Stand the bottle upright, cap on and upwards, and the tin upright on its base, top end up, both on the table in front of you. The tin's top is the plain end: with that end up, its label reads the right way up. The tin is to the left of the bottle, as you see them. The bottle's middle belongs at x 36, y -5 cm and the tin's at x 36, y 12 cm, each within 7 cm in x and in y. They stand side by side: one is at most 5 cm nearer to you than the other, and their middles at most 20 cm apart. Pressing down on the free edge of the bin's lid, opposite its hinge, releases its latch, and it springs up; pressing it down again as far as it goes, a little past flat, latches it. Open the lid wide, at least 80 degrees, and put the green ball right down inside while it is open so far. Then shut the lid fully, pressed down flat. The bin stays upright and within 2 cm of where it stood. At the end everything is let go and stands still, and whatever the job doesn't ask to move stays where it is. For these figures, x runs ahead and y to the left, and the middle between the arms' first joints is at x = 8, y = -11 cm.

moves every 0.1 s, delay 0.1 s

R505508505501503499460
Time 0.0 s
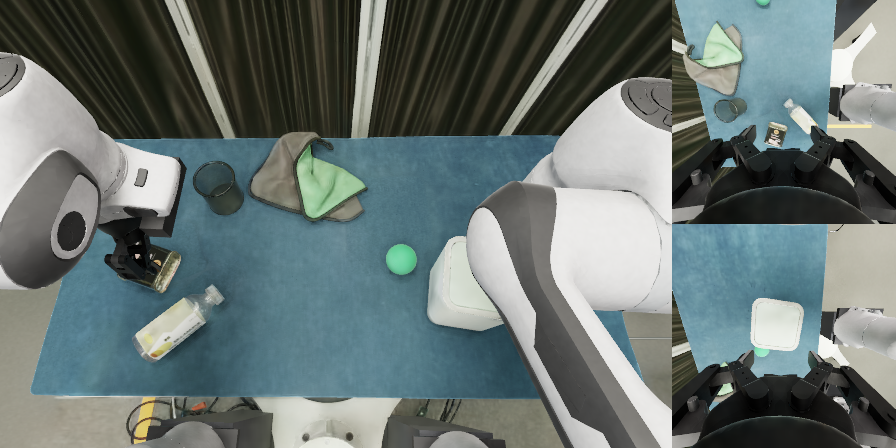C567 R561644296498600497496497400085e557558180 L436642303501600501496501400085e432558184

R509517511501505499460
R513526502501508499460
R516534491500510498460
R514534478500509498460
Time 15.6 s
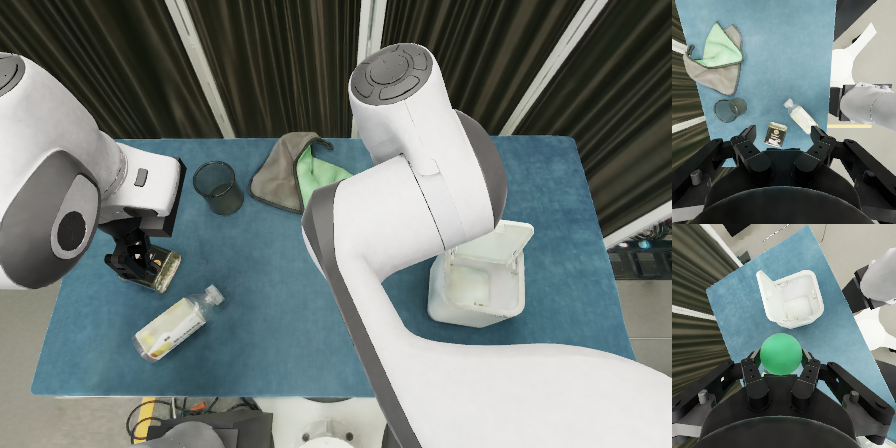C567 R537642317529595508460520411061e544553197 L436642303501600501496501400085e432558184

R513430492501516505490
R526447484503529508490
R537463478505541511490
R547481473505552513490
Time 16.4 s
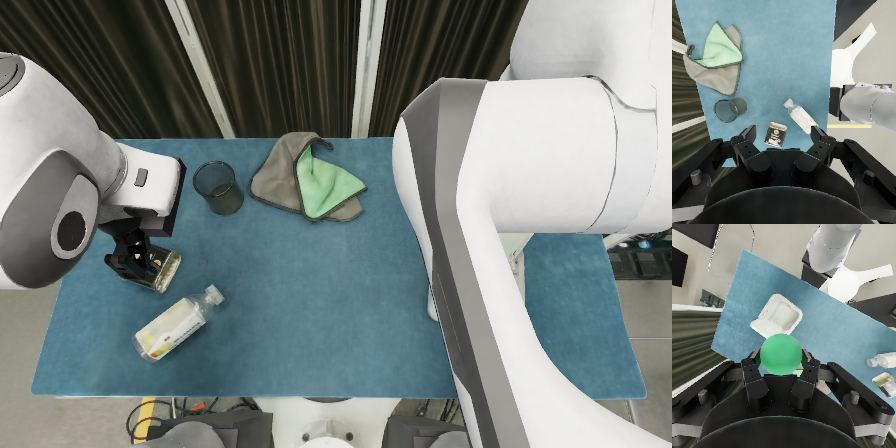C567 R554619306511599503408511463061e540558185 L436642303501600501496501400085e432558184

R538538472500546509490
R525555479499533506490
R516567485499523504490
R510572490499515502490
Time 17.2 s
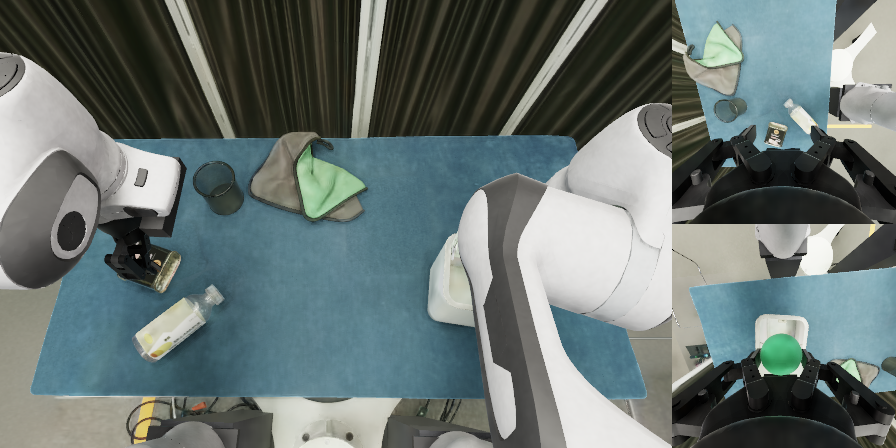C567 R567651297500600502401499512061e535561183 L436642303501600501496501400085e432558184

R499551503497504500490
R497534505497503501490
R496521506497503501490
R495521506497503501490
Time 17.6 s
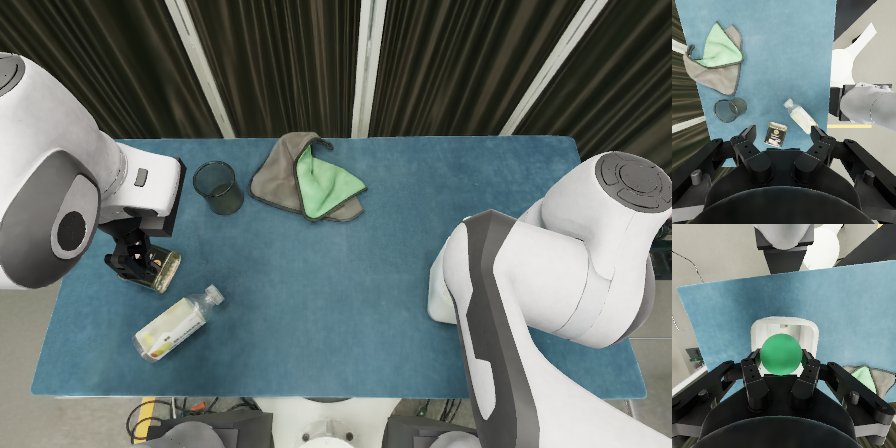C567 R568664295501600503401500513061e535559186 L436642303501600501496501400085e432558184

R495527506497503501490
R495538505497502501490
R495546504496502501490
R494544504496502502490
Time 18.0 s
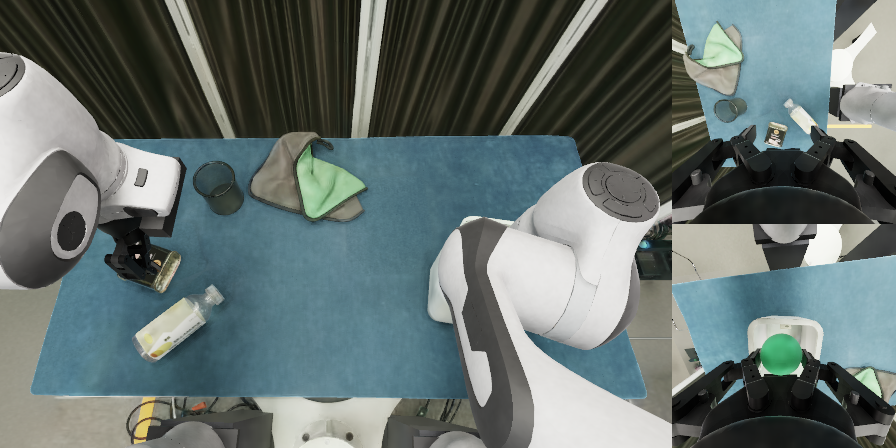C567 R569669296501600503401501514061e537557190 L436642303501600501496501400085e432558184

R494539504496502502490
R493533505496503502490
R493530505497503502490
R493522505497502502490
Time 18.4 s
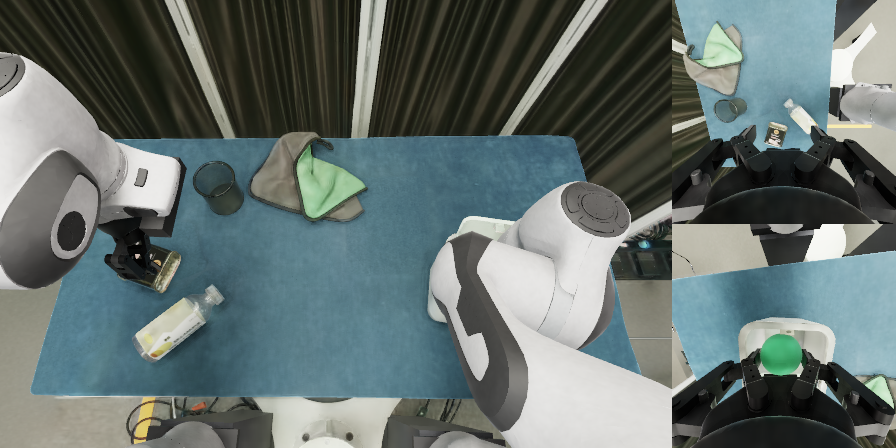C567 R569679296501600503401501514061e540554197 L436642303501600501496501400085e432558184

R494516504497502502490
R494511504497502502514
R494508505498502501510
R495507505498502501510
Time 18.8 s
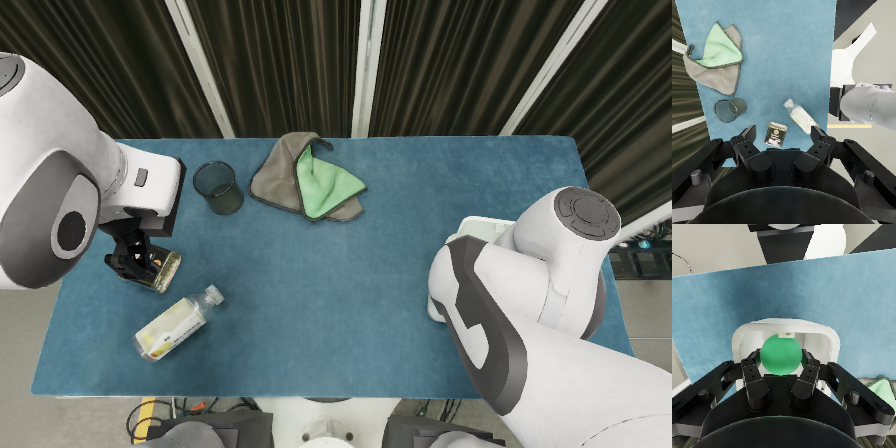C567 R568682296501600502401501514064e542553201 L436642303501600501496501400085e432558184

R495507505498502501505
R495506504
R497504504
R498501503
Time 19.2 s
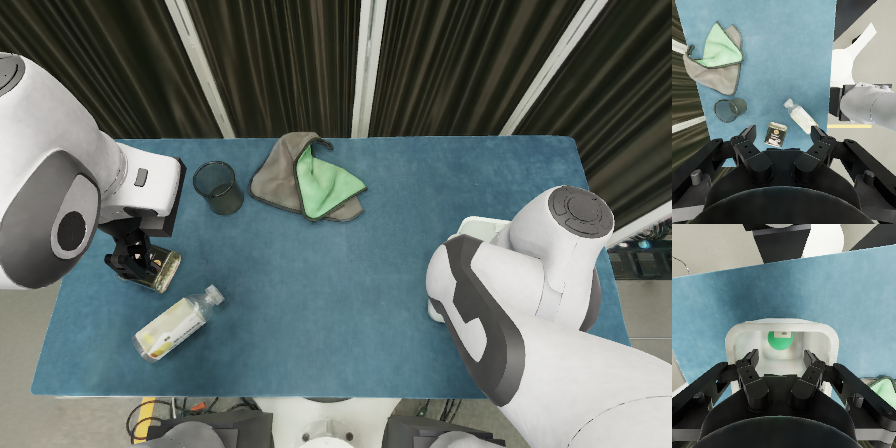C567 R567684296500600501401500516071e543552203 L436642303501600501496501400085e432558184

hold
R501498500
R502498499
R502499498
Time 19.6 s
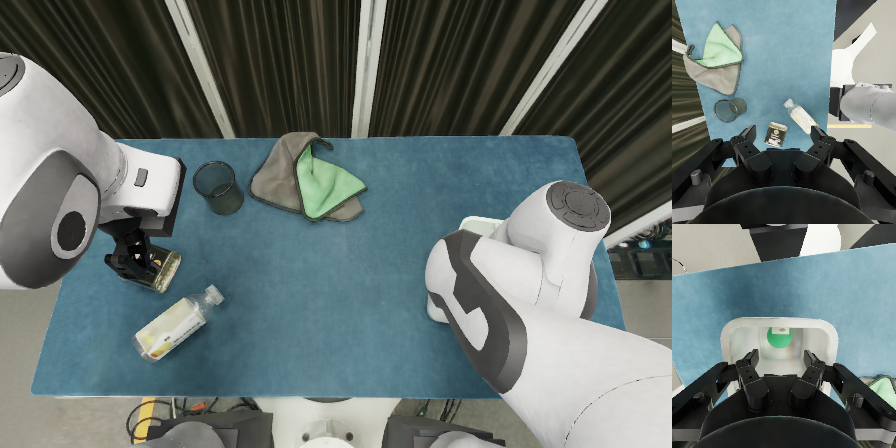C567 R566684297499600500401499516071e544552206 L436642303501600501496501400085e432558184

R502499498
R502499498
R502499498
R502499498
R502499498
R502499498
R502499498
R502499498
R501499498
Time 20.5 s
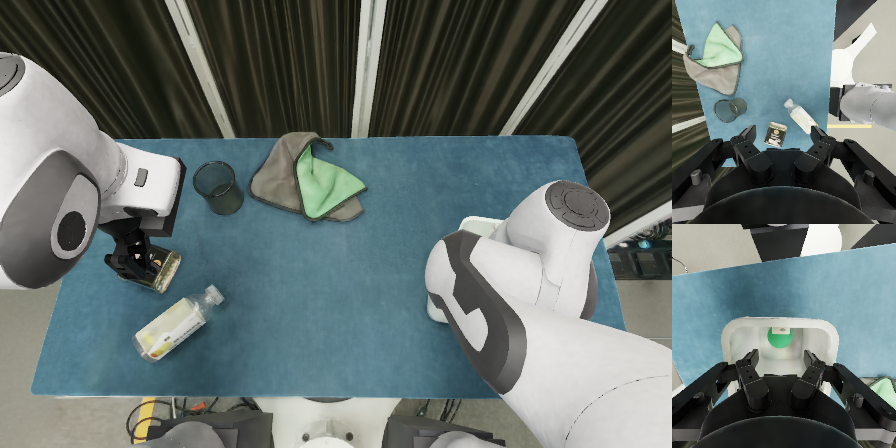C567 R567684297500600500401500516071e544552206 L436642303501600501496501400085e432558184

R501499498
R501499498
R501499498
R501499498
R501498498
R501498499
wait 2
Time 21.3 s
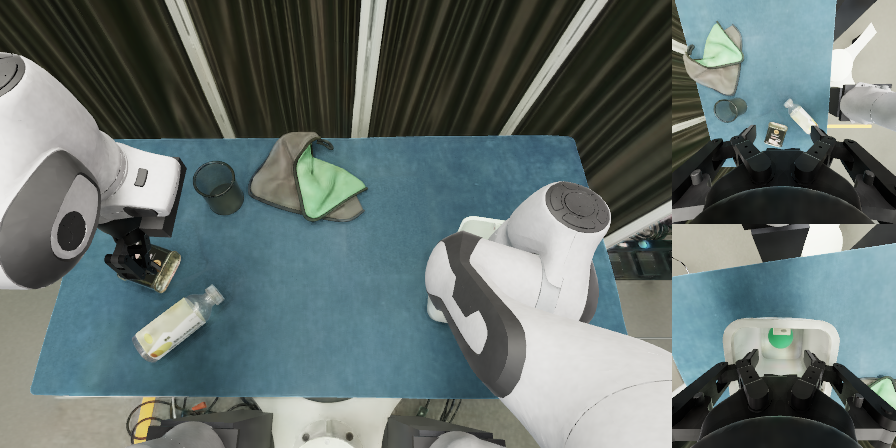C567 R567684297500600500401500516071e543552205 L436642303501600501496501400085e432558184

hold
hold
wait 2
R499488500
R499476500
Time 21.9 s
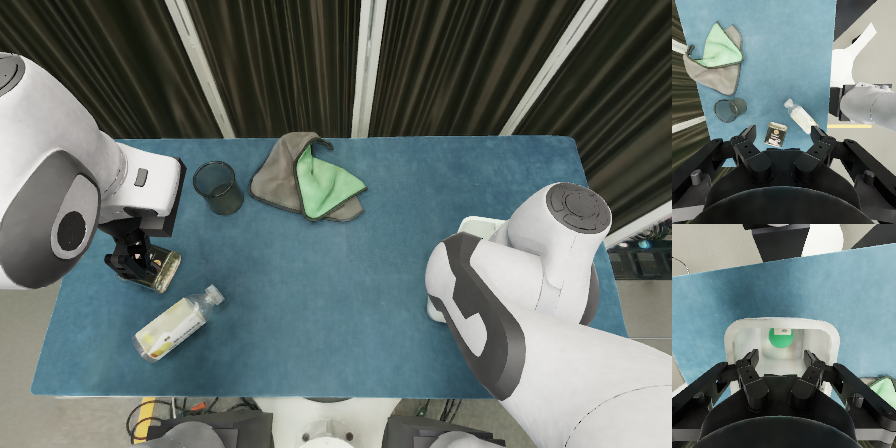C567 R567684297500600500401500516071e543552204 L436642303501600501496501400085e432558184

R499462501
R499452503
R498440504501499500460
R498434503501499500460
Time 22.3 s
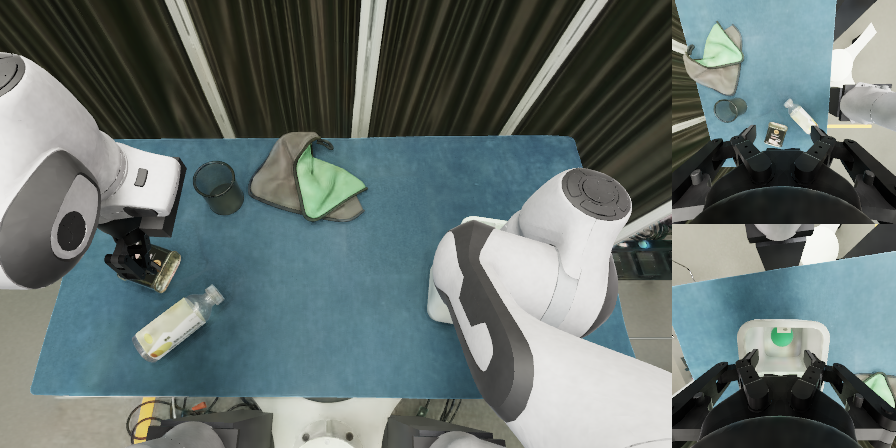C567 R568675296500600499401500517070e540554197 L436642303501600501496501400085e432558184

R498425506501499500460
R498420508502499500460
R500433525501499500462
R503449540501499501472
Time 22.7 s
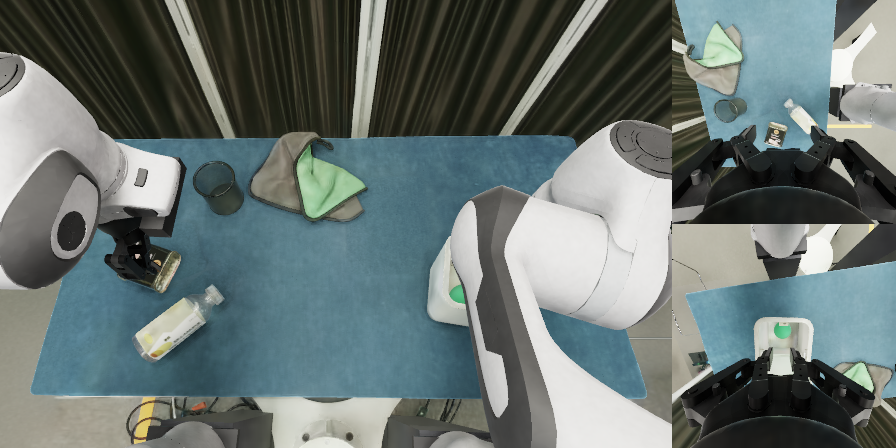C567 R568653297501600500401501516021e536559186 L436642303501600501496501400085e432558184

R507474562499500501487
R511493578497500502500
R510519578496499503500
R507540574496499504500
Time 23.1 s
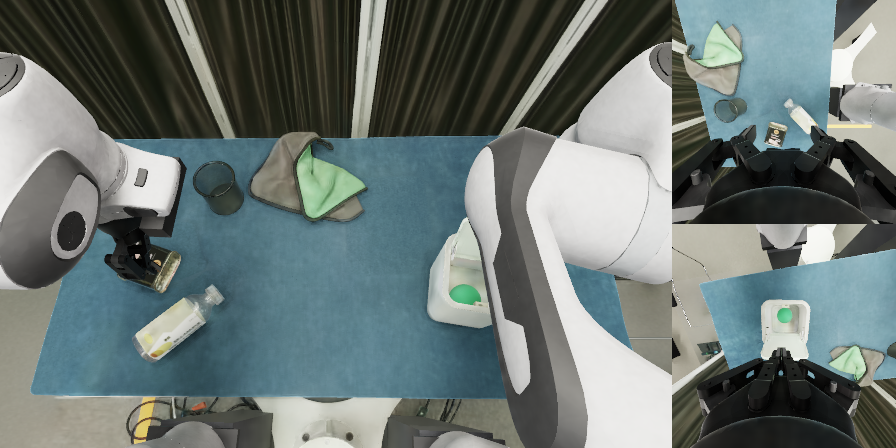C567 R570640308504600504401503517001e538557191 L436642303501600501496501400085e432558184

R502552550496499505499
R497554526496499504499
R493536498498499503499
R491518477
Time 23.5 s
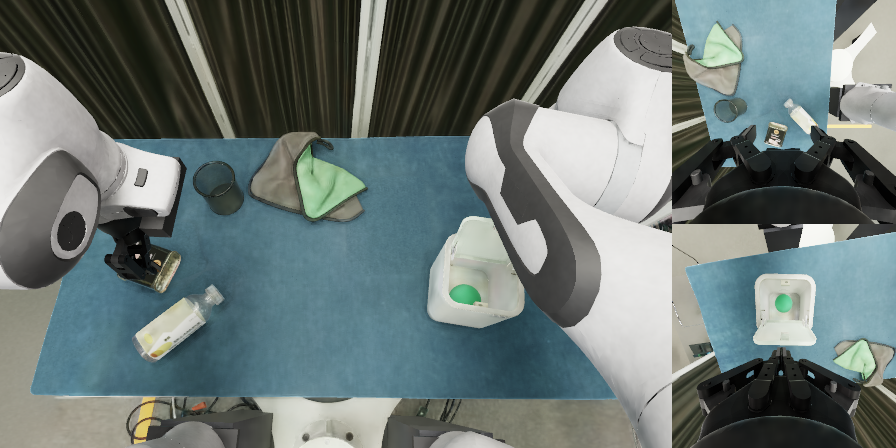C567 R572652320500600500401500516001e545551209 L436642303501600501496501400085e432558184

R500500500500500500499
R500500500
R500501504
R500502505
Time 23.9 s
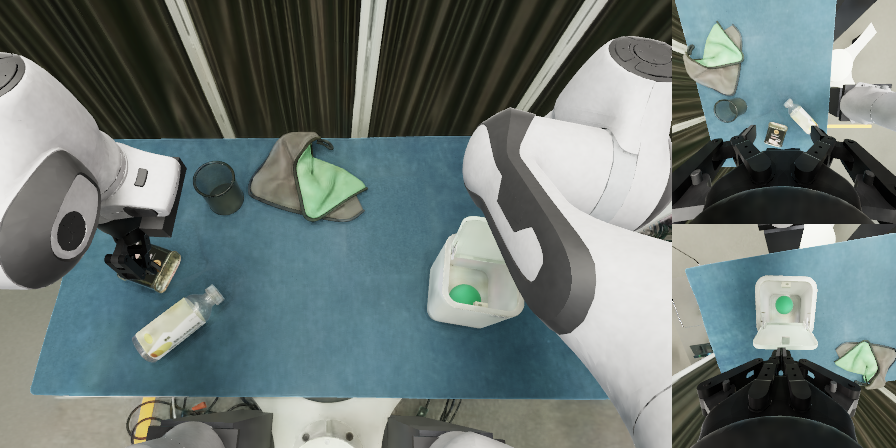C567 R572653318501600500401501516001e545551208 L436642303501600501496501400085e432558184

R500503505
R499503505
R499503505
R498501516
R497499527
R497504529499499502499
R496511527
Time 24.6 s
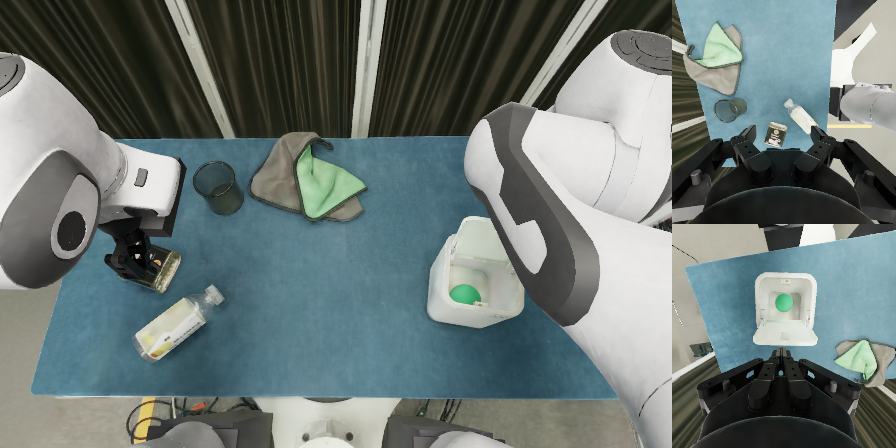C567 R572652321501600500401501516001e546551210 L436642303501600501496501400085e432558184

R496518516
R497522508
R496515492
R494507477
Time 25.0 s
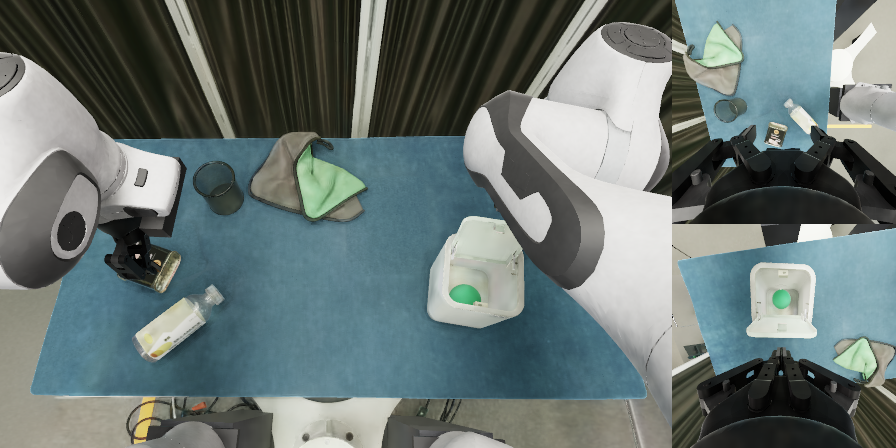C567 R571656324499600498401499516001e549550215 L436642303501600501496501400085e432558184

R492501462
R490497449503500499499
R487499441504500500499
R484504436505500501499
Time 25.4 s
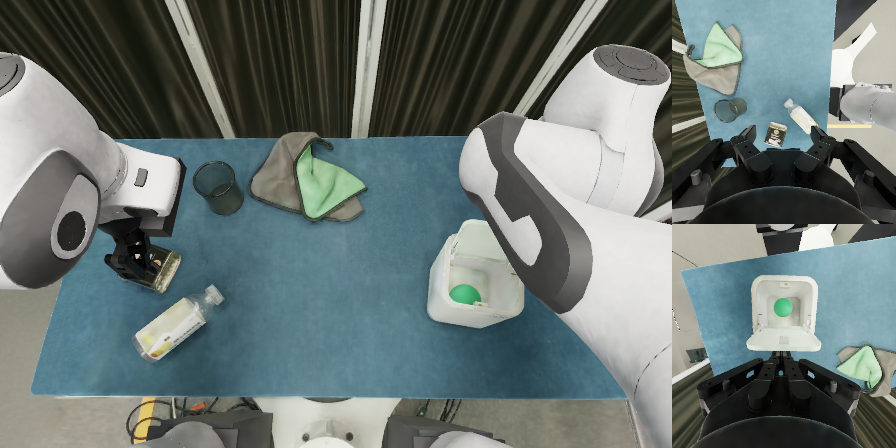C567 R571658316500600495401501516001e547551210 L436642303501600501496501400085e432558184

R484515439505499502499
R485525444504499502499
R488531455504499502499
R490534467505499502499
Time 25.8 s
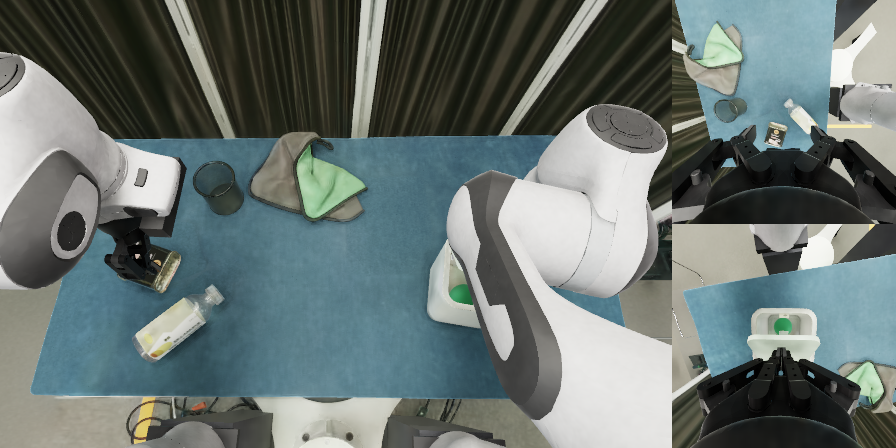C567 R568662300501600495401502517001e540554196 L436642303501600501496501400085e432558184

R492530479505498503499
R493525487505498503499
R494519493504499503499
R494516496504499503499
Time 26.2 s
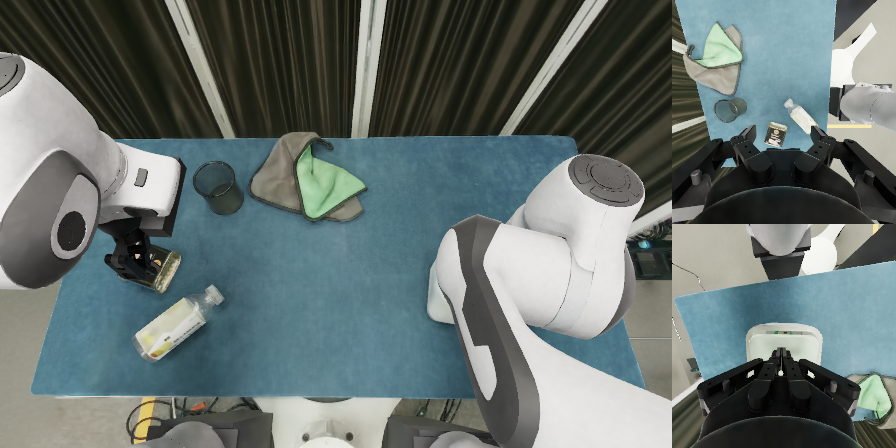C567 R567671293501600496401502517001e540556191 L436642303501600501496501400085e432558184

R494515497504499503499
R494516498504499503499
R494514498503499503499
R494512499503499503499
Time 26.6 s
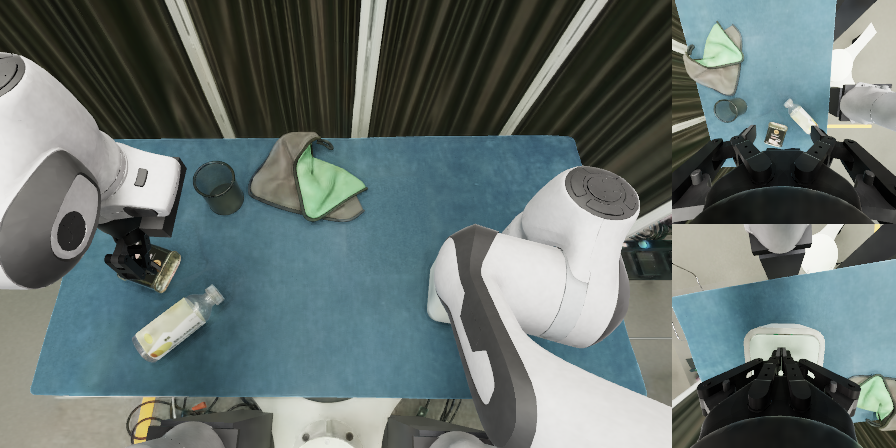C567 R567673293501600497401502517001e540556191 L436642303501600501496501400085e432558184

R494510499502498503499
R493509500502498503499
R493509500502499503499
R493509500502499503499
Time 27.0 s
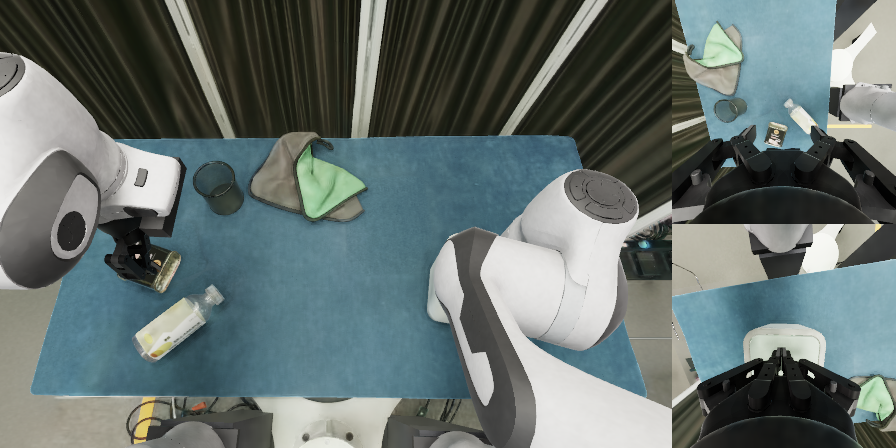C567 R567673292501600498401502517001e540556191 L436642303501600501496501400085e432558184

R494508500502499502499
R495506500
R495506499
R496506498
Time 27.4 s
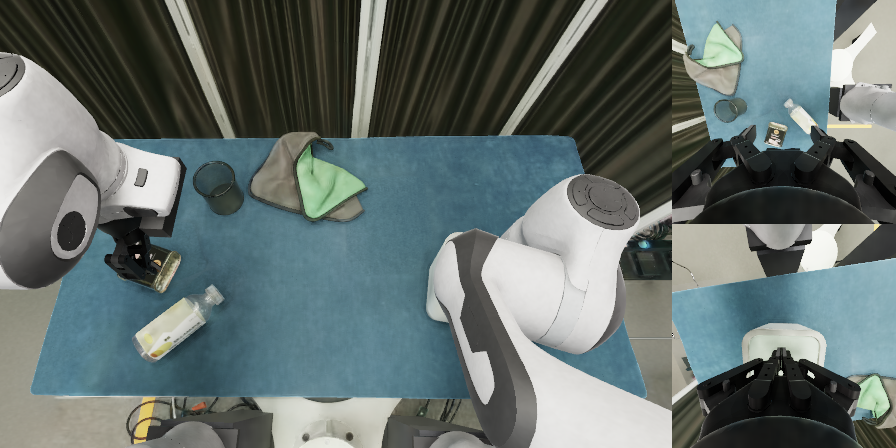C567 R567674293500600499401500516001e540556191 L436642303501600501496501400085e432558184

R496506498
R496506498
R496506498
R496506498
R496506498
R496506498
R496506498
R496491498 L498514500497494504500
R496476498 L496528499494488508500
R496464498 L492553499489478517500
R497452498 L487574501485471525500
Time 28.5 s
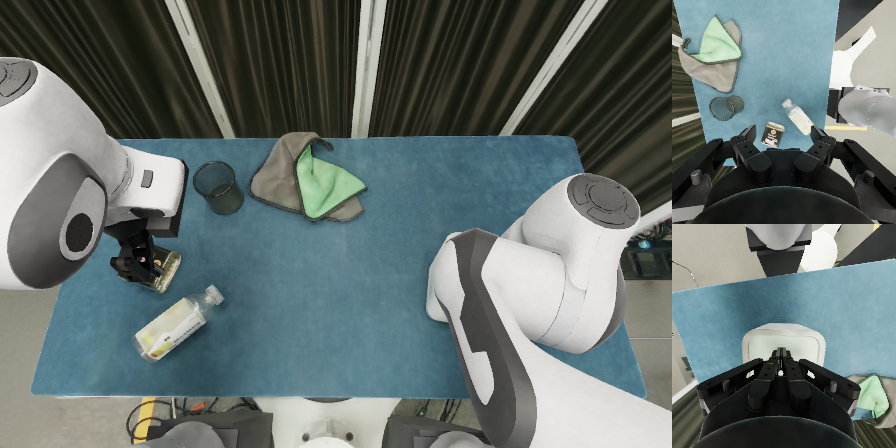C567 R566673293500600499401500516001e539556190 L436645301498600498503498400085e433557186

R499457499 L484590500484466531500
R502467499 L484598499484464533500
R503479497 L486596490486466533500
R503486495 L489590482489469532500
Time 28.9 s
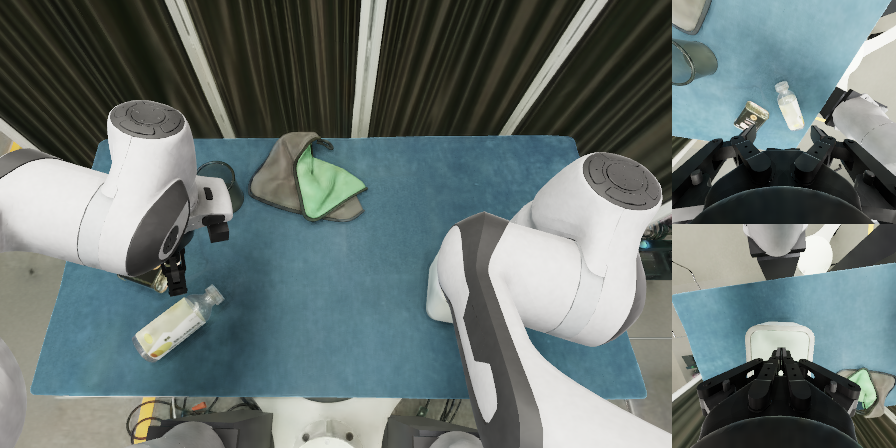C567 R565665294499600499401499516001e538558186 L431669298472593479540491409085e439552206

R503489495 L493570483492476526500
R503489496 L495553487495482520500
R503489497 L497530498498489512500
R503491498 L497513505500494507500
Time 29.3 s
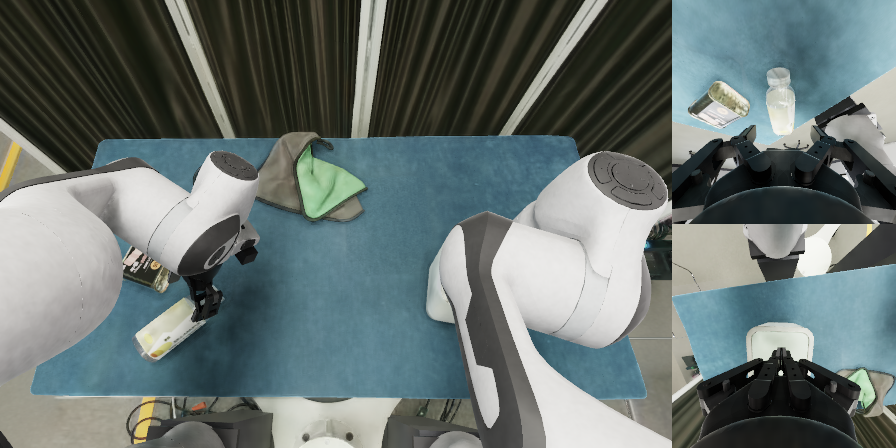C567 R565663293498600499401498516001e537559184 L429692289456580460564497423085e439551234

R503494498 L497502509501498504500
R503498499 L496497509501500503500
R503500499 L496497507501500503500
R503502499 L496497506501500503500
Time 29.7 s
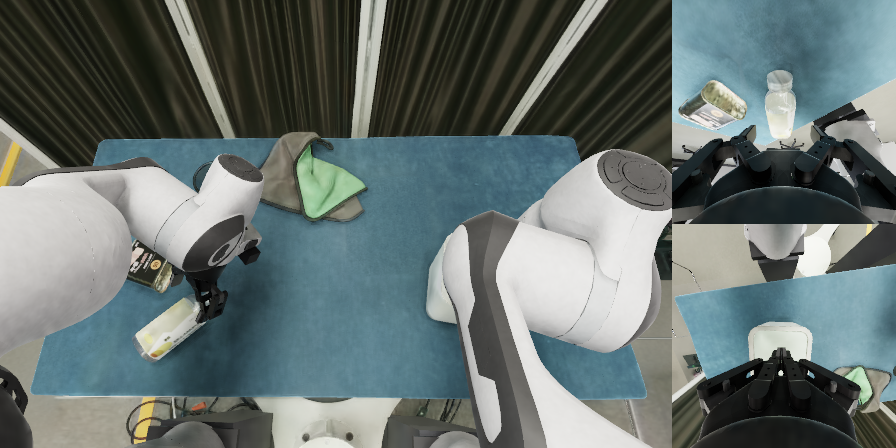C567 R565661292499600500401499516001e536560182 L429693290456580459566498425085e438552239

R502503499 L498499504
R501503500 L499500503
R501503500
R501503500
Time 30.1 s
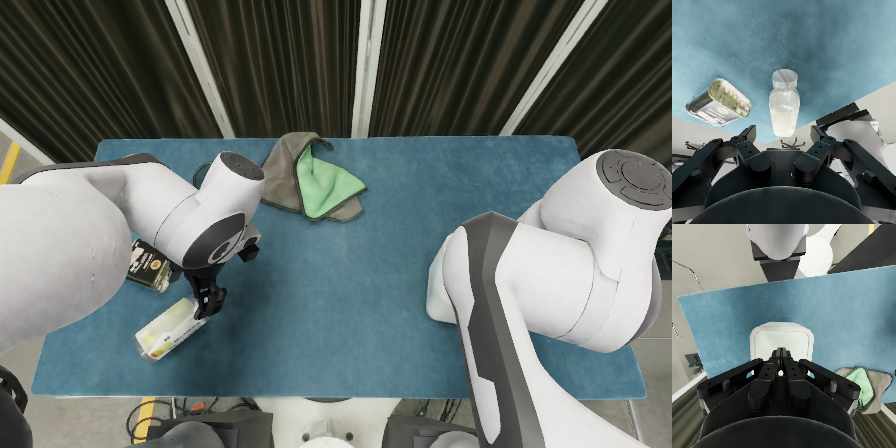C567 R566661292499600500401499515001e536560182 L428692291454579460566500425085e438552239

R500503500 L500502500
R500502500 L501502500
R500502501 L501502500
hold
hold
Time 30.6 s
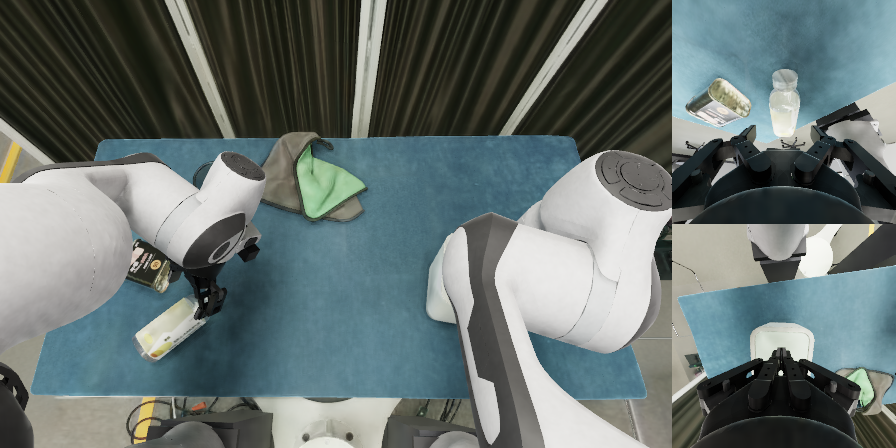C567 R566661292499600500401500515001e536560182 L428692291454579459566500425085e438552240

hold
hold
hold
hold
hold
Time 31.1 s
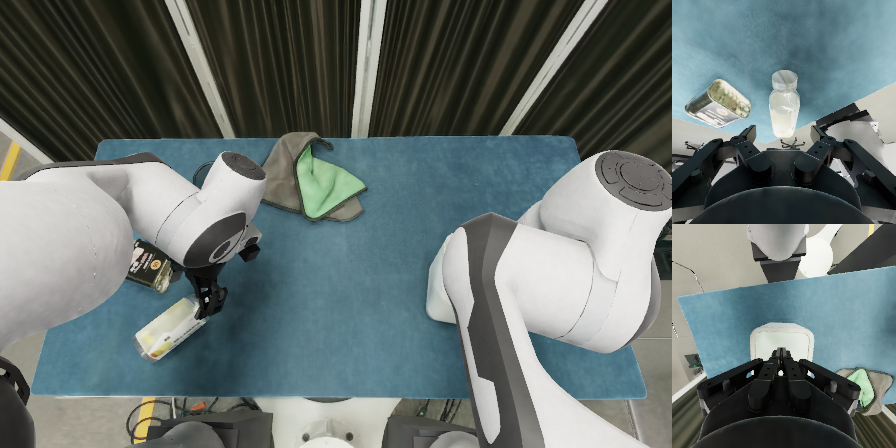C567 R566661292499600499401499515001e536560182 L429693291454579459566500425085e438552240

hold
R500500502
R500499502
R500499502
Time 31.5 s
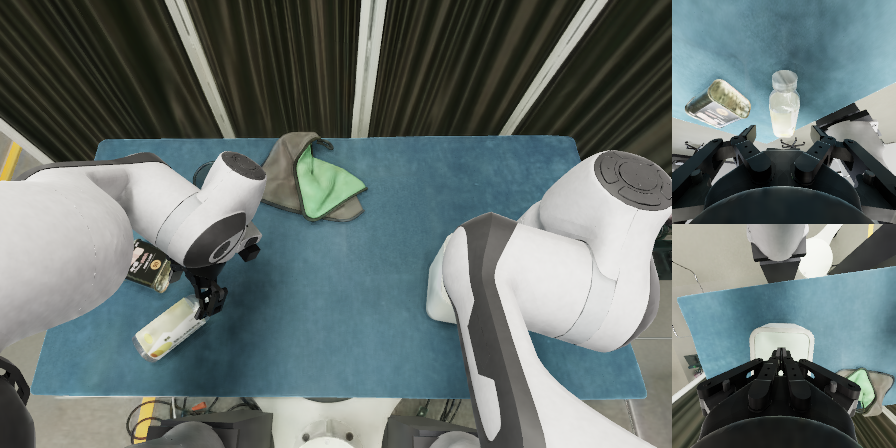C567 R566662292499600499401499515001e537560183 L429693291454579459566500425085e438552240

hold
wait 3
L496513495
L492527490
L486539484
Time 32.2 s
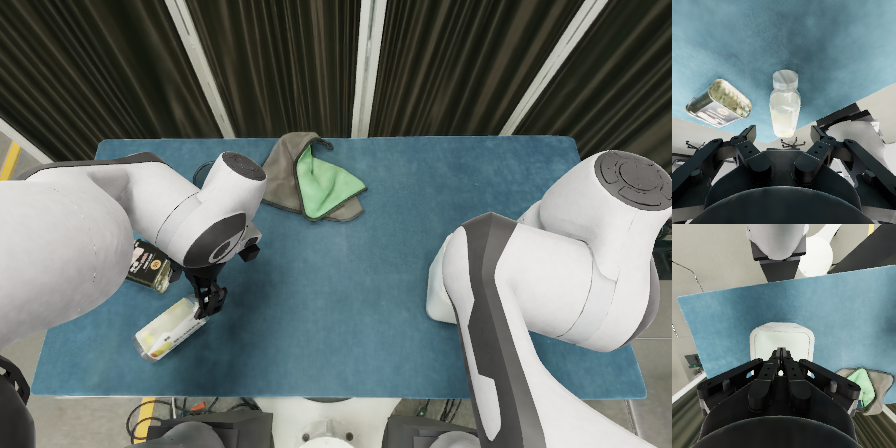C567 R566662292499600500401499516001e537560183 L428693291453578460566501424085e437553241

L482546478
L482545477
L483540479
L487531483
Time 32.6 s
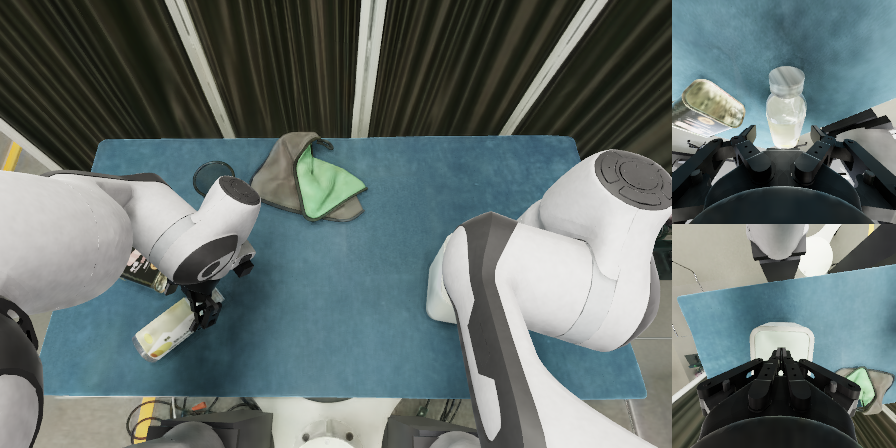C567 R566662292499600500401499516001e537560183 L423704286452578460565501424085e435555248

L490524487
L495516491
L498509494
L500506496501500498492
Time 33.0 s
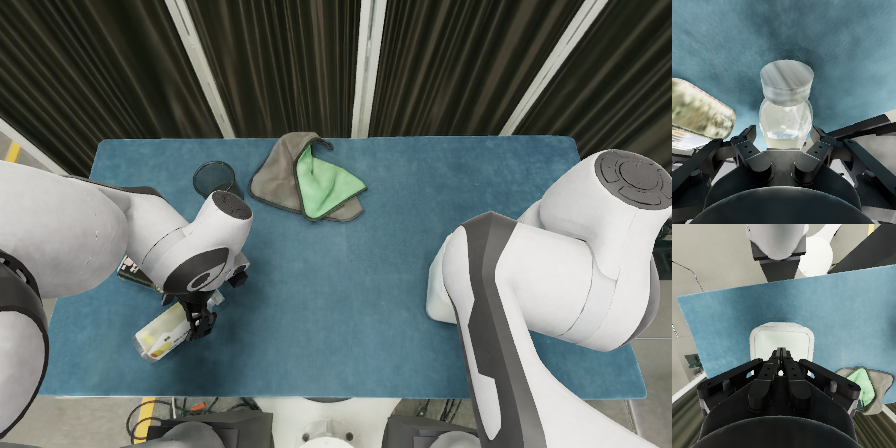C567 R566662292499600500401499516001e537560183 L420710283453578459566500425085e432557254

L500504497501500499492
L500504497501500499492
L500504496
L500504496
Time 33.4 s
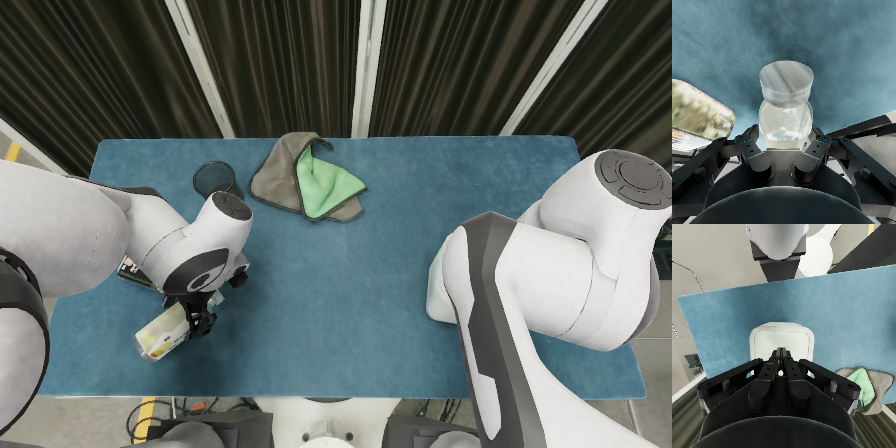C567 R566662292499600500401499516001e537560183 L420710283453578459565500424077e432557254

L499503496
L500501498
hold
hold
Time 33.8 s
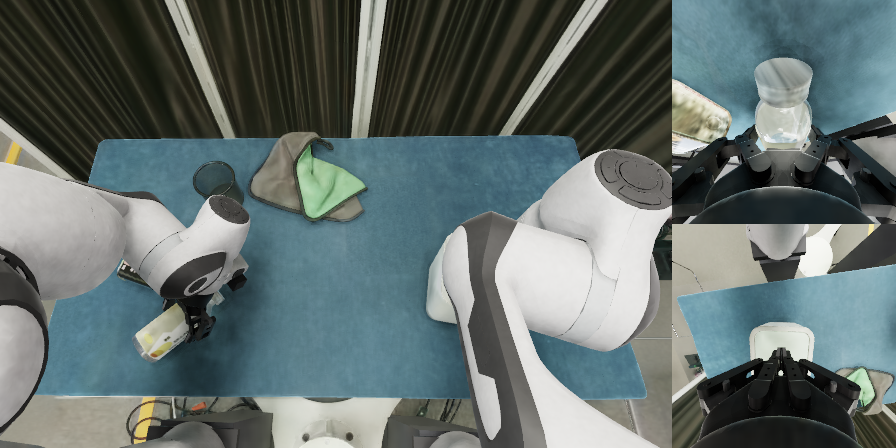C567 R566662292499600500401499516001e537560183 L420711282454579459566500425077e432557254

hold
L501498501500501500483
L500498501500501500483
L500498501500500500460
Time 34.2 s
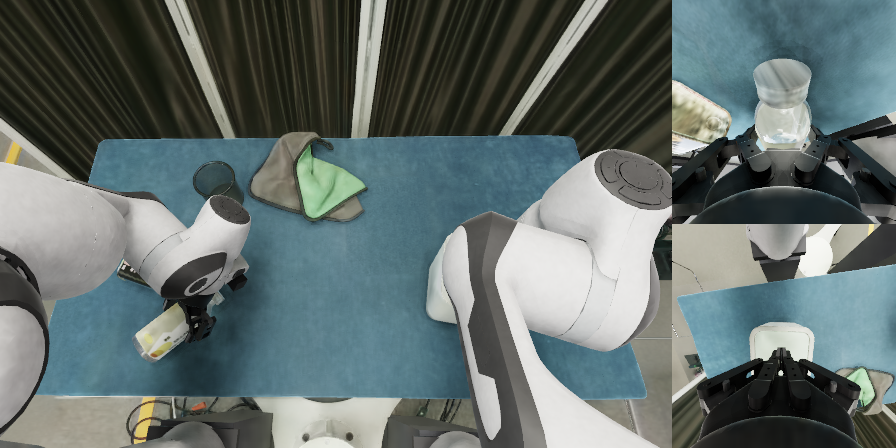C567 R566662292499600500401499516001e537560183 L420711282453579459566500424068e432557254

L499498501500500500460
L499498500500500500460
L499498500500500500460
L499498500500500500460
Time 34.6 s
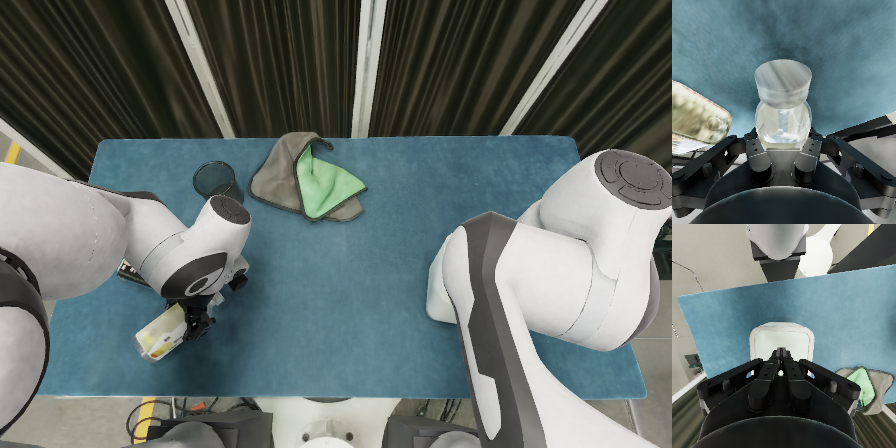C567 R566662292499600500401499516001e537560183 L420711282453579459565500424059e432557254

L499498500
L499498500
L499498500
hold
L500483500
L500468500
L501452500
L502441498
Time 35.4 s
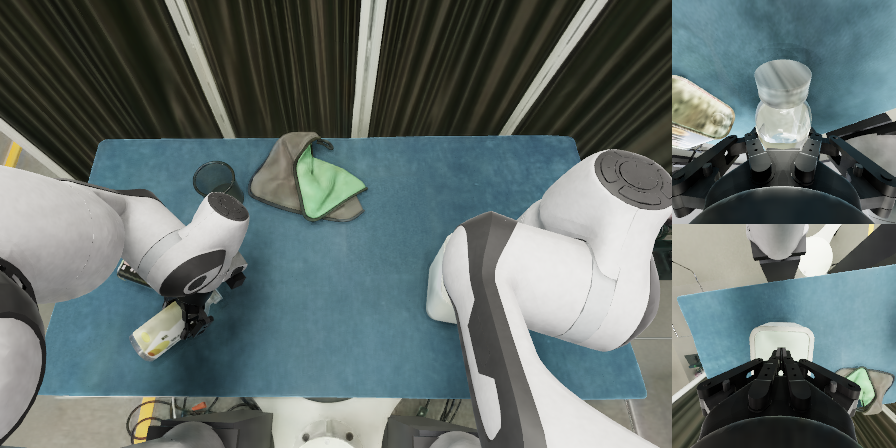C567 R566662292499600500401499516001e537560183 L419708283453578459566500425059e433556250

L503453496
L504469493
L505486491
L506497489
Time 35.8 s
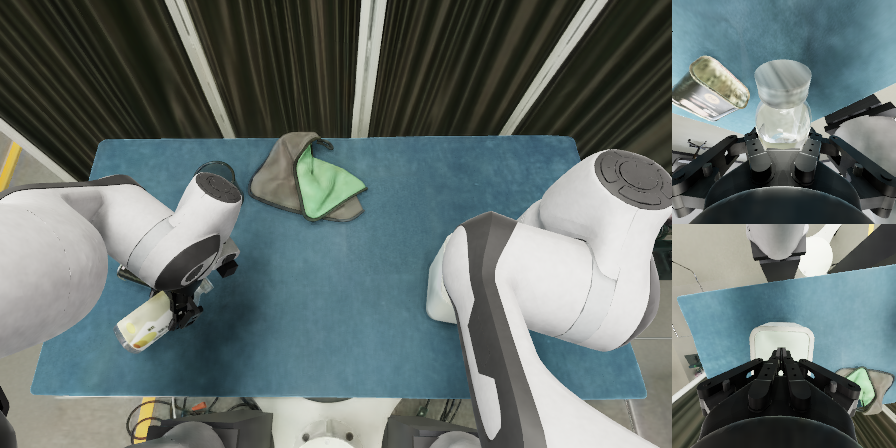C567 R566662292499600500401499516001e537560183 L418695285452579461565502424059e437552237

L507502490497499498490
L508502492497499498490
L506501495
L504500498
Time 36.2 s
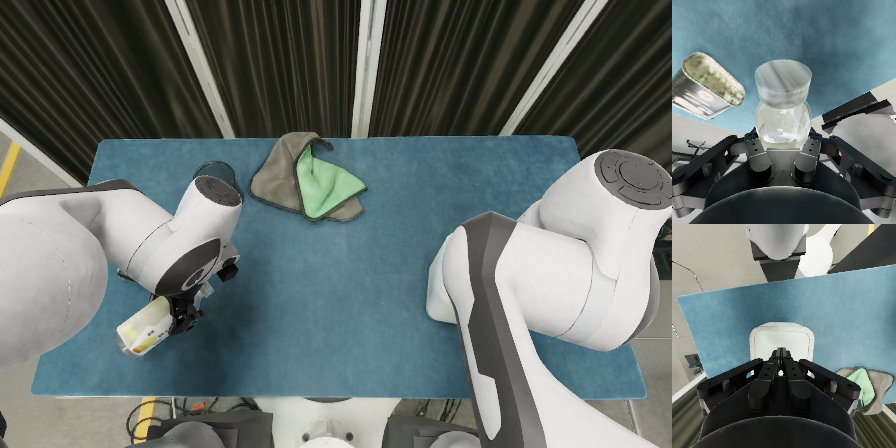C567 R566662292499600500401499516001e537560183 L419695283453579460565501424059e437551235

hold
hold
hold
L498500501
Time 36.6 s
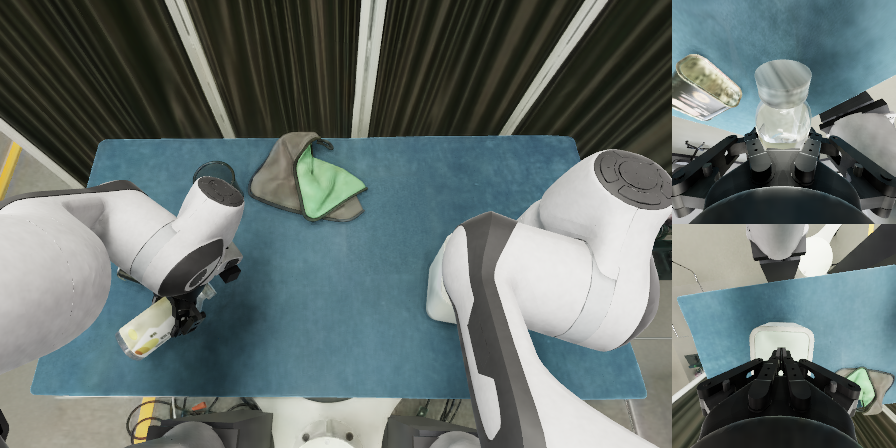C567 R566662292499600499401499516001e537560183 L420695282453578460565500424059e437551235

hold
hold
hold
L501500502
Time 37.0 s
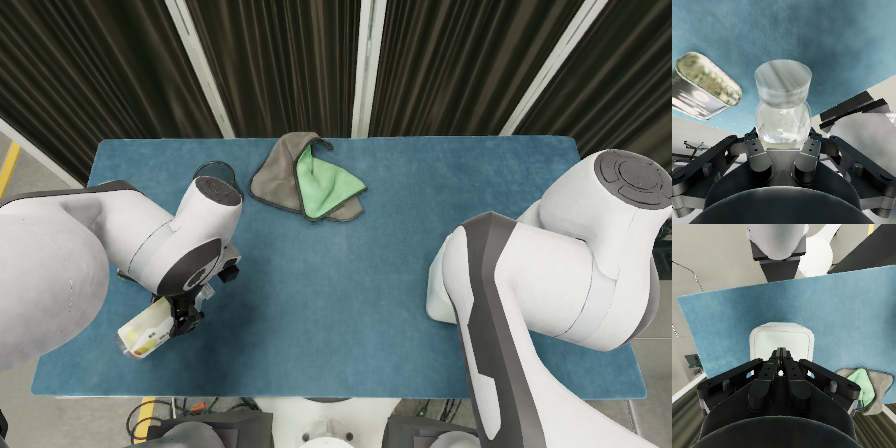C567 R566662292499600499401499516001e537560183 L419695282453578459566500424059e437551235

L501500502
L501500502
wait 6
L510499501501505492490
L521498502502509483490
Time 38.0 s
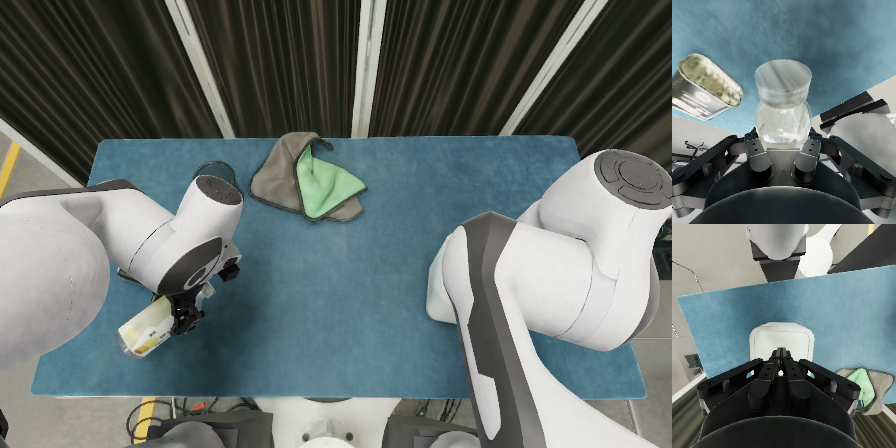C567 R566662292499600499401499516001e537560183 L420695283454579459565499424059e437551234

L538496505504517470490
L548491505507523462490
L554486502510527456490
L556484500512529453490
